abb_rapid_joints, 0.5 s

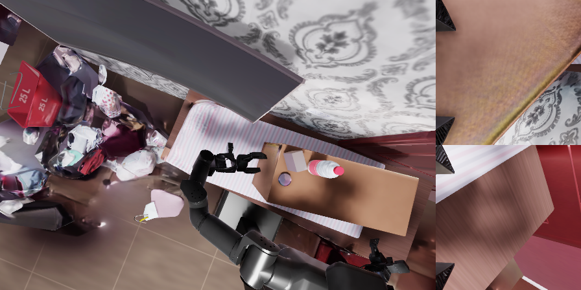R joints 59 -84 28 -111 -83 -53 -46, 171 -557 204, 54 -49 -69, -58 -81 13, 103. L joints -13 61 -48 -61 155 71 -12, 327 231 270, 37 -91 -20, 66 11 75, 103. Camera 270 483 1433, 4 2 -100, 40 -91 0
T_ROB_R: MoveAbsJ [58.6,-84.3,28.4,-111.4,-83.3,-52.8,-46.3], vmax, fine, tool0;
T_ROB_R: g_MoveTo 103.0;
T_ROB_L: MoveAbsJ [-12.9,60.6,-47.7,-61.5,155.3,70.5,-12.3], vmax, fine, tool0;
T_ROB_L: g_MoveTo 103.0;

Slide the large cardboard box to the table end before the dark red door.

T_ROB_R: g_MoveTo 102.8;
T_ROB_L: MoveAbsJ [-13.5,60.0,-49.3,-63.7,159.1,70.7,-8.6], vmax, fine, tool0;
T_ROB_L: g_MoveTo 102.6;
